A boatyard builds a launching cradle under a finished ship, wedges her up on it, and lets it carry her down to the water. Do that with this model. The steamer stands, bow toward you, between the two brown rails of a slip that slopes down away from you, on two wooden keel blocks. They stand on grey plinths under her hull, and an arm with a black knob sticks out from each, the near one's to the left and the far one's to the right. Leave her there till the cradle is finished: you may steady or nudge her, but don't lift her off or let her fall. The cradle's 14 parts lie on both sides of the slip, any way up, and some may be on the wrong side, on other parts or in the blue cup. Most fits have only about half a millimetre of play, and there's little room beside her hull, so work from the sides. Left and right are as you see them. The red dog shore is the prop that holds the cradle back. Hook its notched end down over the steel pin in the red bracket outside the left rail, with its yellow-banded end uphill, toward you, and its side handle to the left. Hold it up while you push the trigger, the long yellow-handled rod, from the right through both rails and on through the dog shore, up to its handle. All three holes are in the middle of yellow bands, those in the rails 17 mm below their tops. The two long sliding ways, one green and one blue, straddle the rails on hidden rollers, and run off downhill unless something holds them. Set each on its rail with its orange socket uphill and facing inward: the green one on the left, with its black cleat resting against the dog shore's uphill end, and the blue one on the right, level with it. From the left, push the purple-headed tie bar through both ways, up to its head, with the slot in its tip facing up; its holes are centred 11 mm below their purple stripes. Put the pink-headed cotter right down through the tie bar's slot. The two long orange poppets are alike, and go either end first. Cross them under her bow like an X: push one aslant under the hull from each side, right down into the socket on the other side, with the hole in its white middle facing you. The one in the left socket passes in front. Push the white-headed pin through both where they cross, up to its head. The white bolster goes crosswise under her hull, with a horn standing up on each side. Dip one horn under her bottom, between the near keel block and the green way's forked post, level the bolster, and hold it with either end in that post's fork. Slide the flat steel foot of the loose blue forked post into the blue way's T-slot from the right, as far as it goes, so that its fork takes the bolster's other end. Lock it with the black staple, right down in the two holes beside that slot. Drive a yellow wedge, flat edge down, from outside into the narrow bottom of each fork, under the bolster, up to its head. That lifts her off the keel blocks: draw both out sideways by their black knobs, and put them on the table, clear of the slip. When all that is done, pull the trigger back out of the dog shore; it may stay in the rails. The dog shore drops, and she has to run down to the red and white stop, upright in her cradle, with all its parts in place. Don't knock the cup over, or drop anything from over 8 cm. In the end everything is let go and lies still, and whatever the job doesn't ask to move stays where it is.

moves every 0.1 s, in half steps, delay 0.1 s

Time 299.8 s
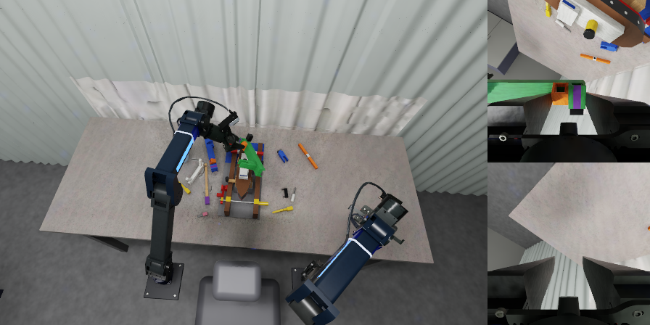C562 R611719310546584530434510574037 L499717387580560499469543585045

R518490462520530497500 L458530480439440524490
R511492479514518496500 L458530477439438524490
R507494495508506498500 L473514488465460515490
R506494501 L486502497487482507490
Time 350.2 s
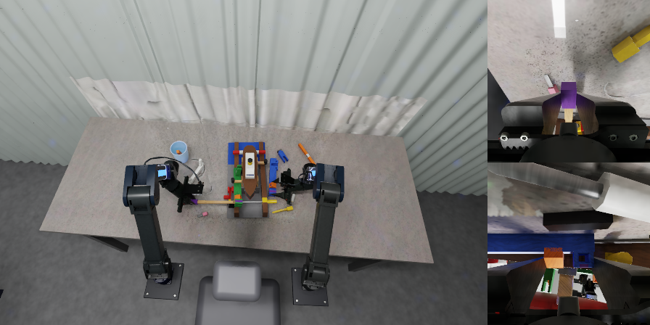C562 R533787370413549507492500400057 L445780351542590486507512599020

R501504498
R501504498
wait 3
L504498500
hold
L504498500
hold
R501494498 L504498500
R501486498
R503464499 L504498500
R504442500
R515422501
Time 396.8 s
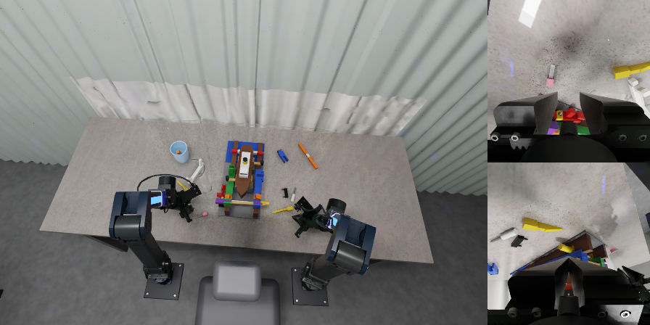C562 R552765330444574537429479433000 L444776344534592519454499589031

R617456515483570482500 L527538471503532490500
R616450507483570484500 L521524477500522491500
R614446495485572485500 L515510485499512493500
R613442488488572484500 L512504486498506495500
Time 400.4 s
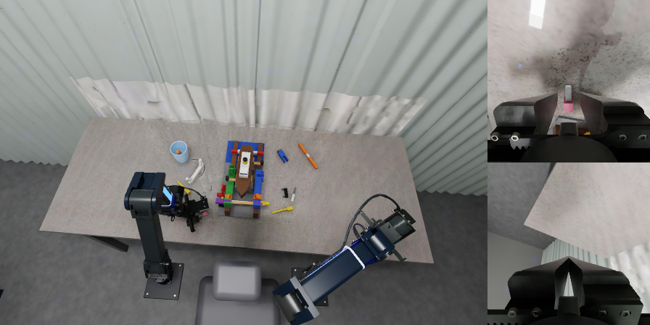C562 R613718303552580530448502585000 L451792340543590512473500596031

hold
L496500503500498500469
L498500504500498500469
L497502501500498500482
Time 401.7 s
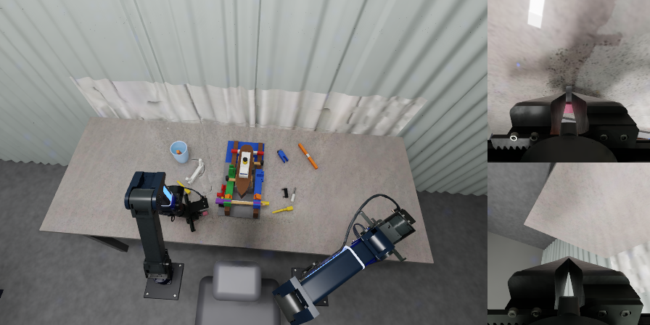C562 R613718303552580530448502585000 L451792341543589513472499596008

L500464504504498502493
L503450511506498501493
L508454540516488508493
L514466564526480516493
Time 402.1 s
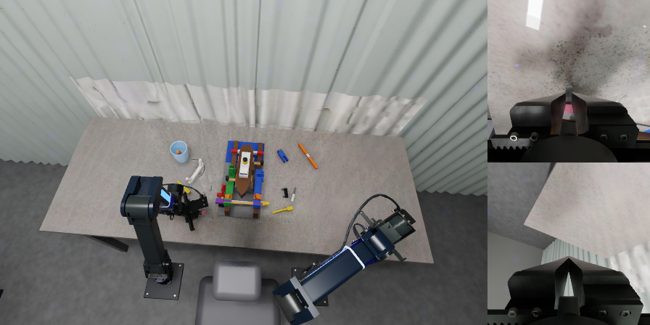C562 R613718303552580530448502585000 L451787341540590515471496596008

L524462592543468514493
L530452609552460509493
L537432613558454497493
L543416607561452487493
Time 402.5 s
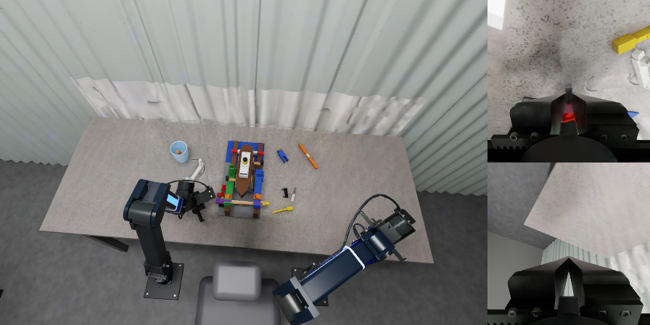C562 R613718303552580530448502585000 L454782353528588538460475588008

L547400591561454476493
L551390579558456467493
L552380564557458458493
L550376551556460450493
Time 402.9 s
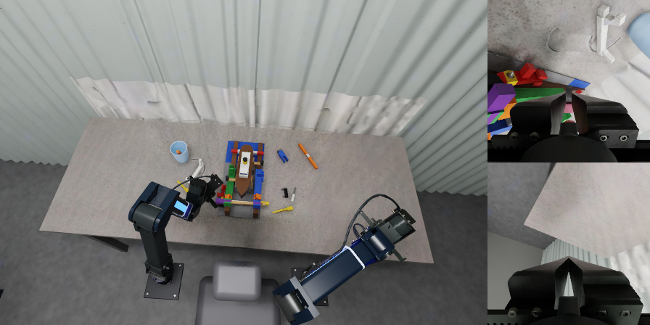C562 R613718303552580530448502585000 L464766370520564574433453558008

L543376534552464446493
L537378524546466443493
L530394512540472446493
L522408505534478450493
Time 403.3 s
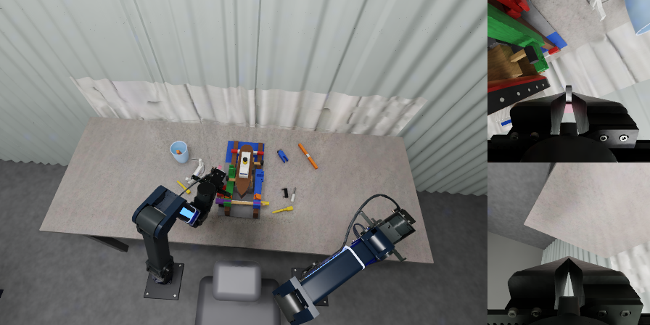C562 R613718303552580530448502585000 L473747374517535592412464530008

L512432502524486463493
L505452503516490474493
L501470503509494487493
L501478503506496492493
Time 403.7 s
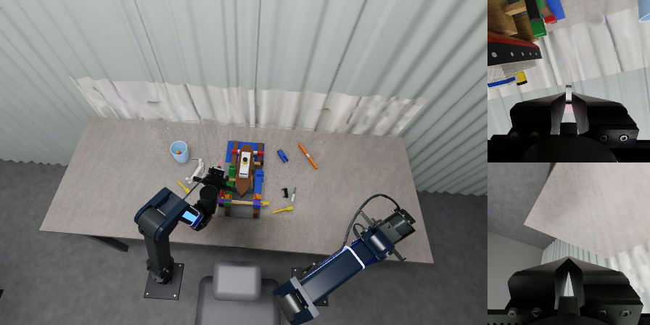C562 R613718303552580530448502585000 L475738374515521597405478519008

R501500512502494501532 L501482503506498494493
R500498525504490502532 L501484503506500494493
R494496562507474504524 L500484504505500496493
R489492594511460506505 L500484504505500496493
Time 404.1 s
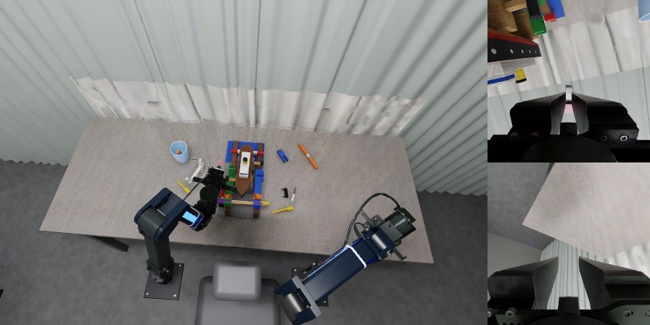C562 R613718305550581531446501584028 L475738374514520597404479518008

R478490618514448508500 L501488503
R470490624516446508500 L500494500
R479492582511464506500 L500496500
R490496536506484501500
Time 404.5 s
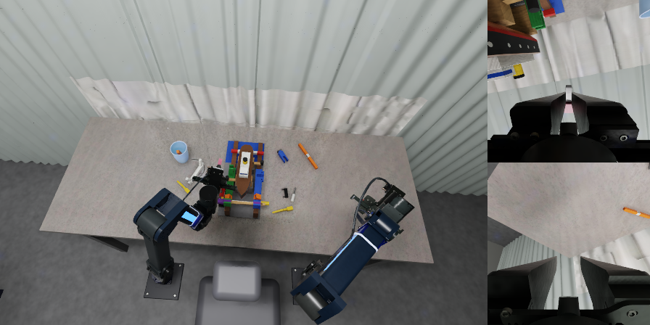C562 R609717325533580549424491565031 L475736374514518597404480518008

R499498506
hold
hold
hold
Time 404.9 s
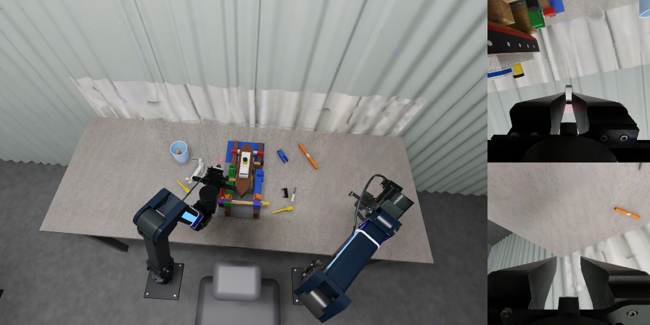C562 R609716328531580552422490562031 L475736374514518597404480518008

R480500546504478505500
R461498590510460507500
R441494616515448510500
R433494614517446511500
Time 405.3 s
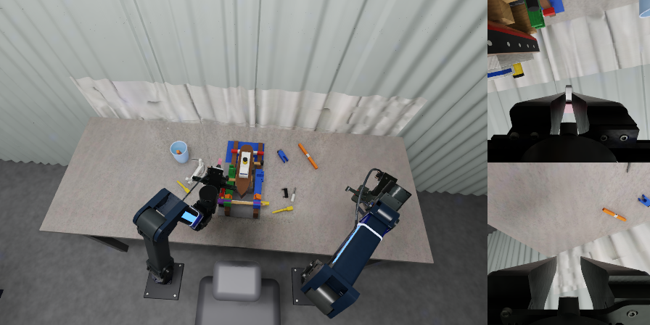C562 R606717334524579556416488553031 L475736374514518597404480518008

R425492607516448513500
R418494603514448512500
R411496595514448512500
R406498591514448512500
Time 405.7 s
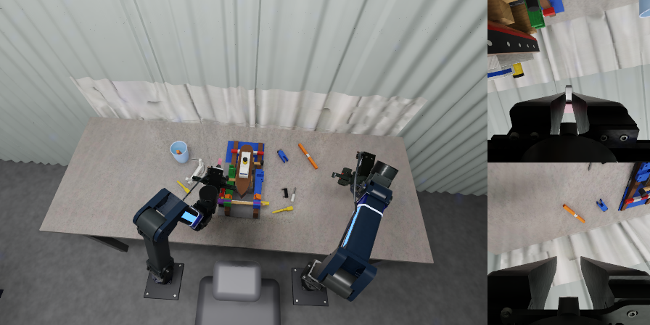C562 R591717357494575566404477518031 L475736374514518597404480518008

R399500582513450514500
R393502577515450515500
R389502568515450515500
R385502563514450516500
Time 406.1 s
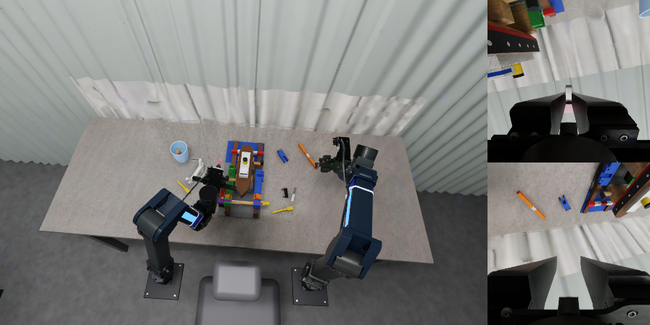C562 R572718372467568565406469485031 L475736374514518597404480518008

R381504552512450516500
R378506546512452516500
R376508536511452517500
R375508531511452517500
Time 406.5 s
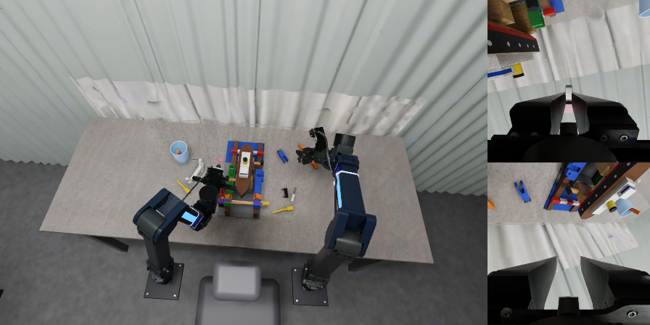C562 R551719382443559556418463456031 L475736374514518597404480518008

R372512518510452519500
R372512511510452519500
R372514502508454518500
R373514496508454518500
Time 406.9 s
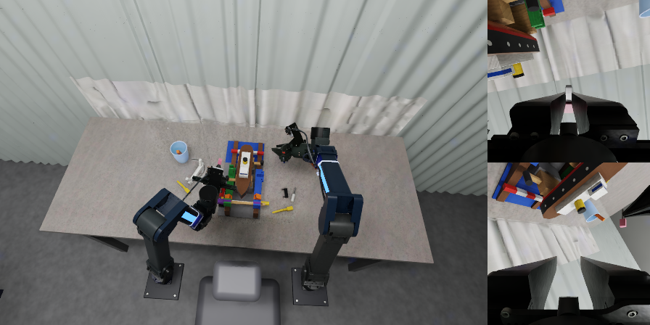C562 R527722386423550540439459433031 L475736374514518597404480518008

R373516487508454520500
R375518479507454522500
R384518472505456521500
R391518467505458521500
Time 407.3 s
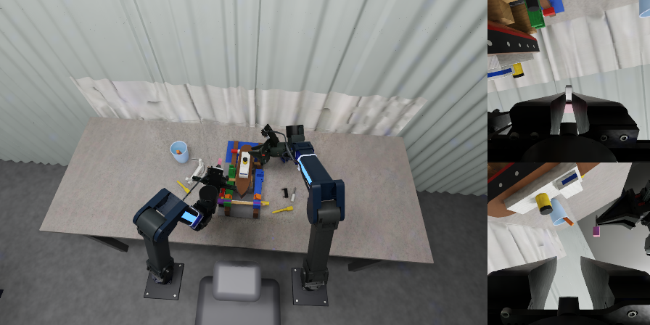C562 R506725385411540521461457419031 L475736374514518597404480518008

R409516467504466518500
R424516469503470515500
R450510478501480512500
R471506482500486509500
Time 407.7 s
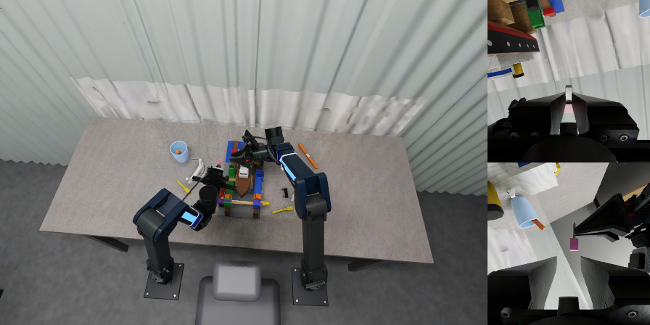C562 R486729379405530500487457411031 L475736374514518597404480518008

R490504493499494506500
R496502495498496504500
R497504496
R498506495
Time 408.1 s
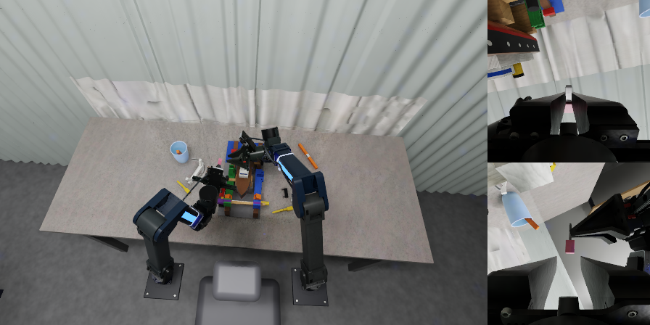C562 R484728378404528497490458410031 L475736374514518597404480518008

R498506495
R500506496
R500504496
hold
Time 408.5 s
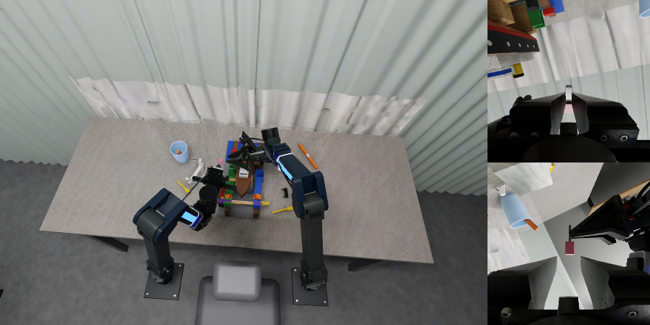C562 R484729378404528496491457410031 L475736374514518597404480518008

hold
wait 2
R494502499
R487504500
R472508501
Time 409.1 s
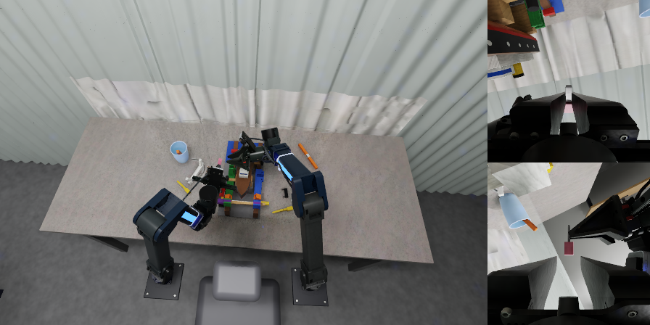C562 R484729377404527496492457410031 L475736374514518597404480518008

R457514500
R458514502
R466512504
R480508508
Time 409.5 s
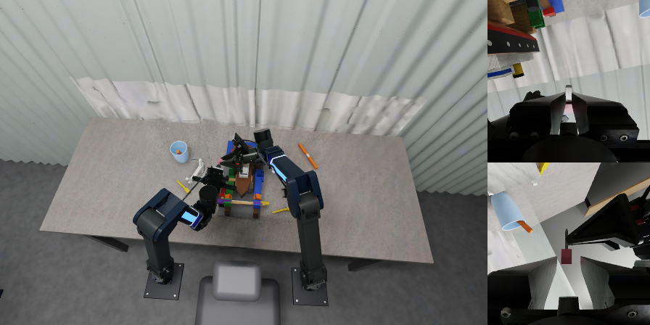C562 R477731376404526494493456410031 L475736374514518597404480518008

R491506509
R498504508
R499502506
R501502507503504499468
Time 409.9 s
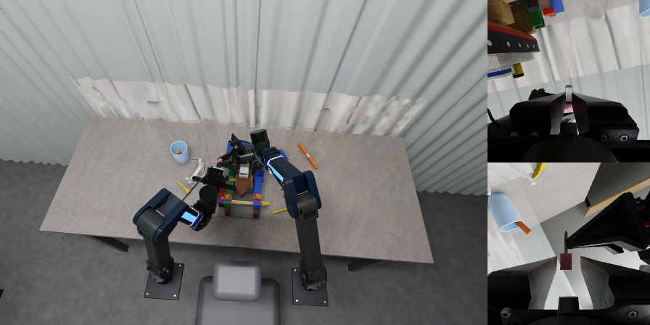C562 R474732376404526494493456410031 L475736374514518597404480518008

R501502507503504499468
R500502504501504498481
R499500502500500500487
R501500503501500498487
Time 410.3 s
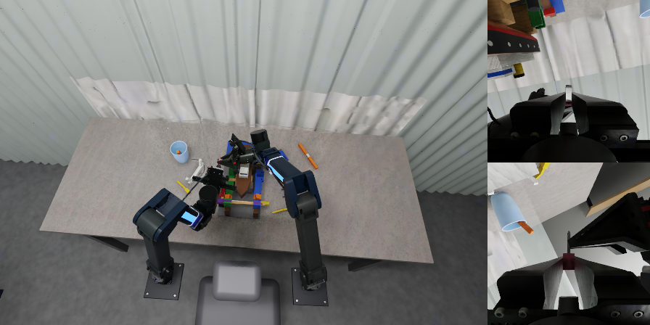C562 R474732377404527495492457410013 L475736374514518597404480518008

R501498503501500498487
hold
hold
hold
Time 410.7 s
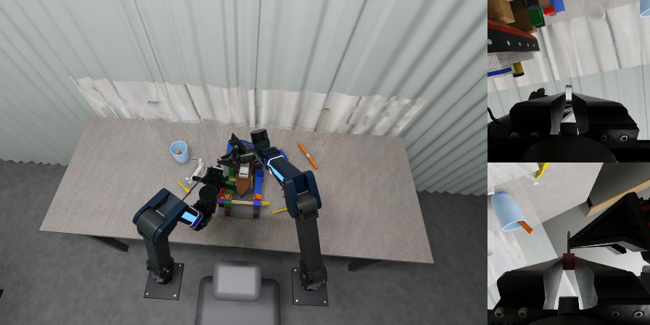C562 R474732377404527495492457410013 L475736375514518597404480518008

hold
L500502500500500500515
L500502500500500500515
L500502500500500500512
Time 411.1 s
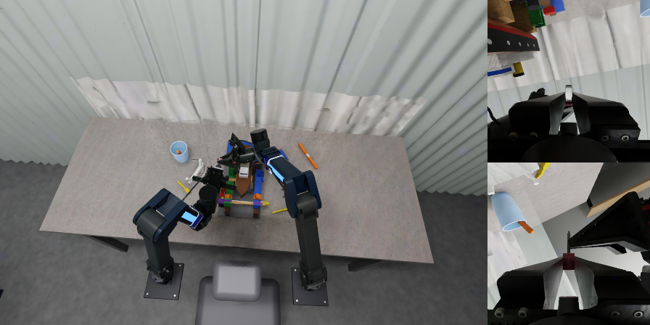C562 R474732377404528496492457410013 L475736375514518597404480518015

hold
hold
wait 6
L499498493
L498498487
